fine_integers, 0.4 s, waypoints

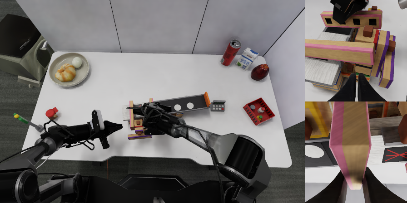R 304 23 134, 51 6 -86, -11 99 0, 15. L 217 150 137, 34 -80 -50, -92 -39 0, 0. Camera 2 0 859, 42 3 -91, 4 -100 -1
30438,2328,13367,-1440,25938,397,1548,21666,15033,13699,19425,-12894,11167,0

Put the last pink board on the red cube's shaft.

30228,3710,13005,-1824,25944,443,0,21609,15012,13656,19393,-12891,11145,0
